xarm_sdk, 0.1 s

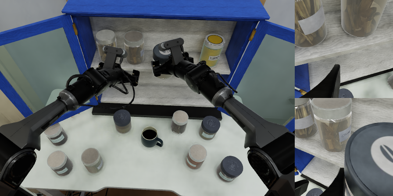R 479 -41 468, 81 37 -46, 42 -91 0, 86. L 449 109 436, 79 -25 -56, -29 -96 2, 99. Camera -90 4 965, 62 2 -79, 4 -100 0
right.set_servo_cartesian([478.7, -40.7, 468.4, 179.5, -62.9, 25.2])
right.set_gripper_position(732)
left.set_servo_cartesian([448.7, 108.6, 436.4, 177.9, -55.7, -15.0])
left.set_gripper_position(846)

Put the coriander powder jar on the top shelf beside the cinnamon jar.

right.set_servo_cartesian([521.0, -35.2, 461.7, 179.7, -61.7, 24.6])
right.set_gripper_position(636)
left.set_servo_cartesian([442.9, 68.8, 401.4, 177.5, -54.7, -21.1])
left.set_gripper_position(850)
